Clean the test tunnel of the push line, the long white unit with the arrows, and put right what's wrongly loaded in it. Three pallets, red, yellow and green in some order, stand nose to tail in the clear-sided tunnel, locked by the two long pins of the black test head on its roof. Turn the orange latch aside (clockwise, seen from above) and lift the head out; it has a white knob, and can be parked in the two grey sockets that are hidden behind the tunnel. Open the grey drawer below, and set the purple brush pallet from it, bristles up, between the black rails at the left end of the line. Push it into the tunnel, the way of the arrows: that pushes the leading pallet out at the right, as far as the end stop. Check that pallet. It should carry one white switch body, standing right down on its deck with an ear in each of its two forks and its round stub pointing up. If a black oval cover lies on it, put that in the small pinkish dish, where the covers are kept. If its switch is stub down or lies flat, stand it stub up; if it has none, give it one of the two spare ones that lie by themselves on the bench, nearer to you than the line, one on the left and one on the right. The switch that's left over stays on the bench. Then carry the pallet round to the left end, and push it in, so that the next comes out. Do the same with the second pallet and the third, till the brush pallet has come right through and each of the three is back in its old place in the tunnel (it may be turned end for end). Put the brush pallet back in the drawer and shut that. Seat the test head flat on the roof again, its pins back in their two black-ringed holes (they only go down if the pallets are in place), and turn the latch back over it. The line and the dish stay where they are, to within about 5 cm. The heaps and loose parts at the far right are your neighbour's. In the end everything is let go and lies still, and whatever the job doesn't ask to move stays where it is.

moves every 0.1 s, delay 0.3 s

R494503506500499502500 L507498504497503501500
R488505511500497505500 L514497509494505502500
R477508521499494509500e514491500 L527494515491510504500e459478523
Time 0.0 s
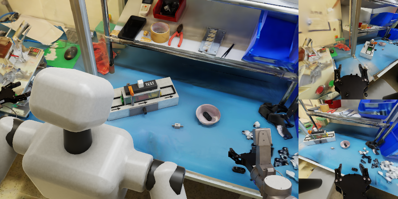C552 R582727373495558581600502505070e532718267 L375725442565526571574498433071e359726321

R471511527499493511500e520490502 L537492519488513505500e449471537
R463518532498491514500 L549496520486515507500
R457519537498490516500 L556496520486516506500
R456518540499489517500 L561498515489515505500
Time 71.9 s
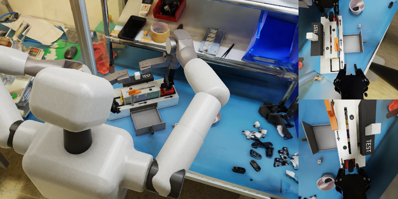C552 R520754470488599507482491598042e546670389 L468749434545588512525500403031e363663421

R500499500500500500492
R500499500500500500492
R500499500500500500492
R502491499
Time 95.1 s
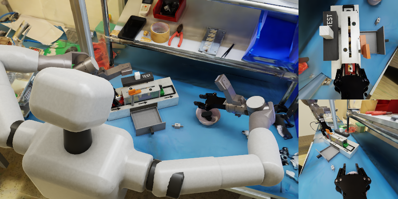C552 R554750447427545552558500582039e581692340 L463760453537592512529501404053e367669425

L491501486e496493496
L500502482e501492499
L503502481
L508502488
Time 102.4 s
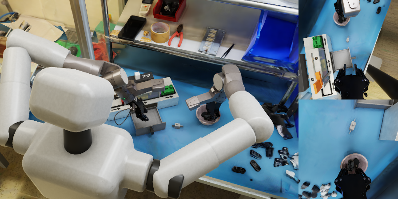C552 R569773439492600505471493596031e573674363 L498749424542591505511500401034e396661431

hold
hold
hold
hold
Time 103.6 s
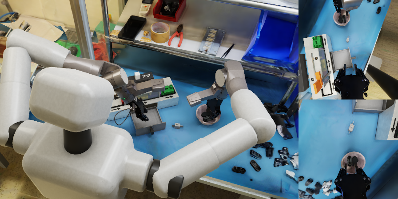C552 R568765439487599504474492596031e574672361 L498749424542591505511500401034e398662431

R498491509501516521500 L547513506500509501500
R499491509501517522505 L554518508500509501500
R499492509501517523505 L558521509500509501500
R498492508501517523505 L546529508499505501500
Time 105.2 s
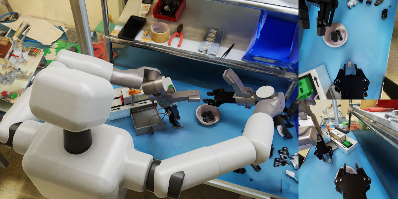C552 R563750451425550543549500587037e577690356 L533768430541591497493500400034e431680427

L500508501500501500500
L499517501
L498521499
L499520498500501500500
L500512499500501500474e499513500
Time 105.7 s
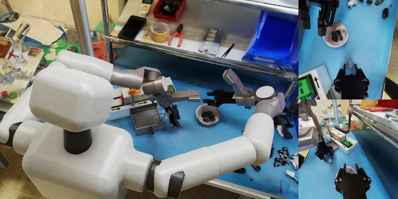C552 R563750451425550543549500587037e577690356 L533771431541591497493500400034e431681427

L499505498500501500474e499509500
L501500498499500500485
L501499499499500500494
L501500499499500500494
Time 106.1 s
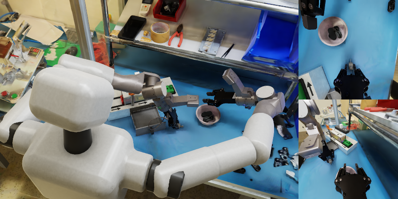C552 R563750451425550543549500587037e577690356 L533776431541591497492501400015e431685427

L500500499500500500494
L500490499
L500480498
L500467506500498499490
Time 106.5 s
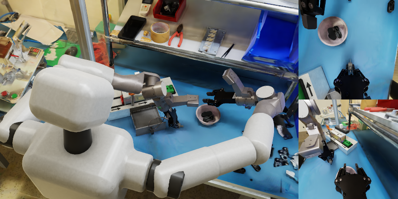C552 R563750451425550543549500587037e577690356 L533776431541591497492501400015e431684427

L499460512500497499490
L495459528500492498490
L491460538500488498490e483486506
L487462550501485498490
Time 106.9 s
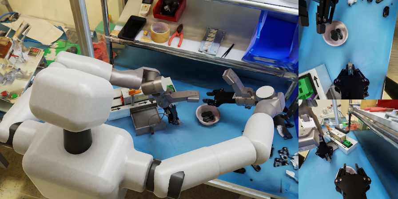C552 R563750451425550543549500587037e577690356 L532765433540591498494500400015e428680429

L488462553501485497490
L486473556500486499490
L485483555500488501490e502484497
L488494544500491502490e507487496
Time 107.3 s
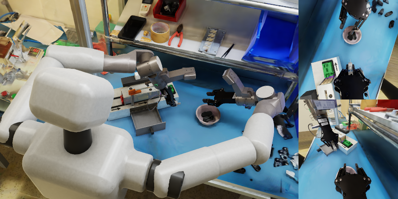C552 R563750451425550543549500587037e577690356 L527751450542590506514500401015e423674430

L491499534501493502490
L495508518500496501490
L498514509
L500510501
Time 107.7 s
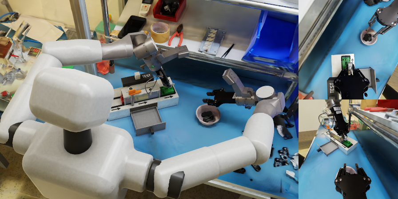C552 R563750451425550543549500587037e577690356 L522747469540591511527500404015e423671430

L500504499
hold
hold
L500501499
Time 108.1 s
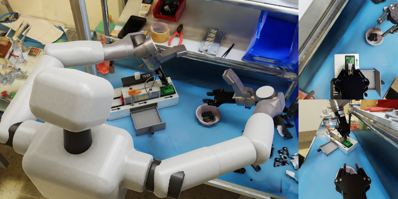C552 R563750451425550543549500587037e577690356 L521750471539591512529500404015e424673430

L499502499
L499504499
L500505499
L500506499
L500507499
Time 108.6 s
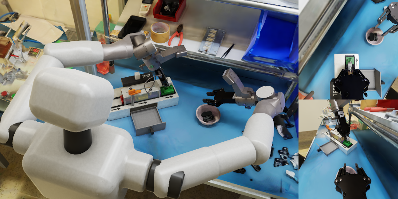C552 R563750451425550543549500587037e577690356 L521751471539591512529500404015e424673430

L500508500
L500508500e503498499
L500507500e503497499
L500505500
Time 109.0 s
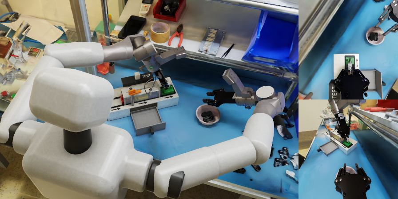C552 R563750451425550543549500587037e577690356 L521754470539591512529500404015e424674430

L501503500500500500540
L501501499500500500540
L501500499500500500531
L501500499500500500511
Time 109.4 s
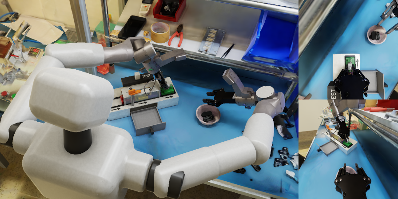C552 R563750451425550543549500587037e577690356 L521756471539591512529500404023e424674430

hold
hold
hold
hold
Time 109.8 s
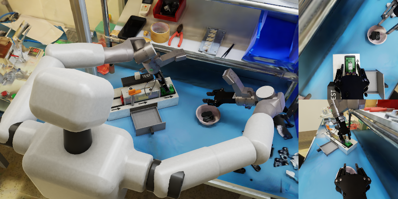C552 R563750451425550543549500587037e577690356 L521756471539591512529500404053e425674429

L501505500
L502510501
L502512501
L502511500
L502506500
L501502500
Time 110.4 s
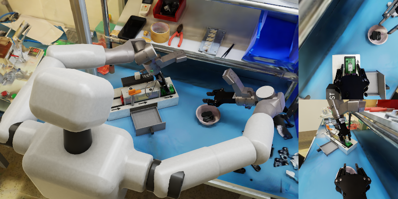C552 R563750451425550543549500587037e577690356 L522758471539591512529500404053e426675429

hold
hold
hold
L500500500500500500477
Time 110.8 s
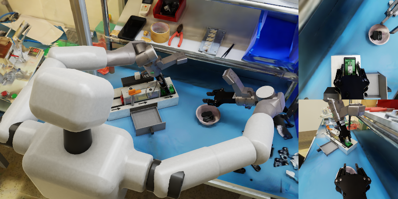C552 R563750451425550543549500587037e577690356 L522760471539591512529500404053e427676429

L500500500500500500477
L500500500500500500485
L500500500500500500491
L500500500500500500491
L500500500500500500491
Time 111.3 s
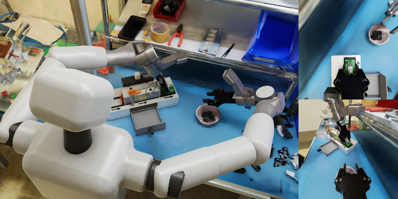C552 R563750451425550543549500587037e577690356 L522760471539591512529500404040e427676429

L500492500
L500483500
L502480494
L504483488
L507491474
L510496464
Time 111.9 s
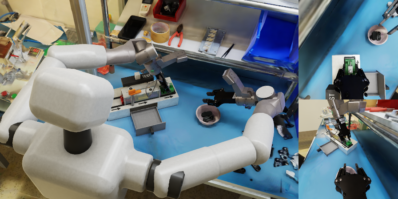C552 R563750451425550543549500587037e577690356 L522755470539591512529500404040e426674429

L507499455
L503500453
L489500460
L476499467e474488506
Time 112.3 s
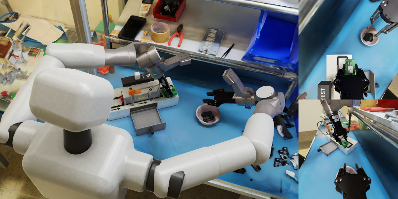C552 R563750451425550543549500587037e577690356 L525753457539591513530501405040e423672430

L458498477e459485507
L446499480
L439500481
L439499480
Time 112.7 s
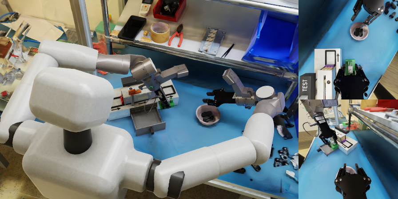C552 R563750451425550543549500587037e577690356 L513753442539591512529500404040e410670432

L439499480
L439499480
L444499486
L449500491
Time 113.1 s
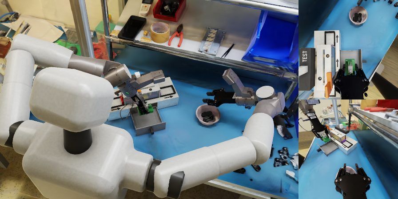C552 R563750451425550543549500587037e577690356 L492754435539591512529500404040e391667431

L458501505
L465501517
L474501534
L480502544
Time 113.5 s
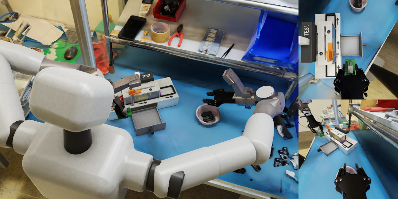C552 R563750451425550543549500587037e577690356 L471754432539591512528500404040e371667426

L485503542
L488504533
L493508520
L497511511
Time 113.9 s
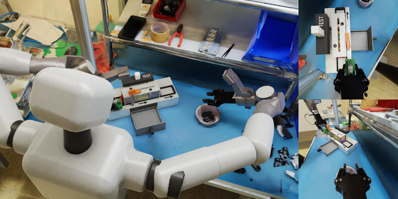C552 R563750451425550543549500587037e577690356 L463755447539591512528501404040e363670422

L499508503e503497501
L500503500e502495500
hold
hold
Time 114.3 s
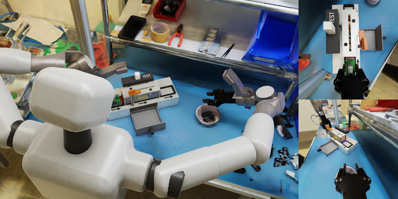C552 R563750451425550543549500587037e577690356 L461758453539591512529500404040e363670422

hold
L504502502
L507505502
L508506502
L508504502
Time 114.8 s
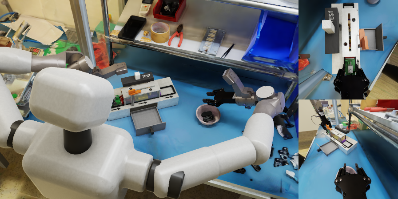C552 R563750451425550543549500587037e577690356 L462758453539591512529500404040e364669423

L509502503
L510500504
L507500502500500499515
L503500501500500500515
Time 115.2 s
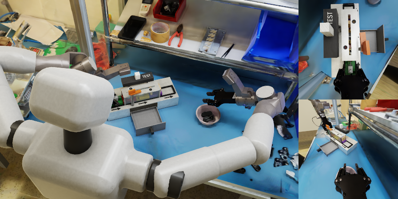C552 R563750451425550543549500587037e577690356 L465760454539591512529500404040e367670425

L500500501500500500511
hold
hold
hold
